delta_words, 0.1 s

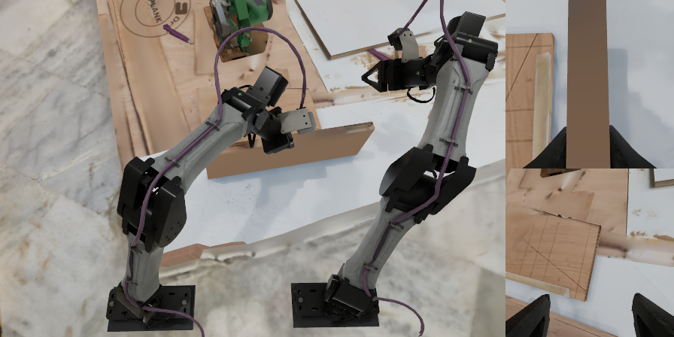R 296 591 500, -49 70 51, 86 32 39, 57. L 85 685 372, 54 84 10, 17 1 -99, 22. Camera 829, -1 92 40, 100 1 0

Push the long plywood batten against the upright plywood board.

R tipaway 0 open 1 L left 1 up 5 away 13 tipaway 1 close 22
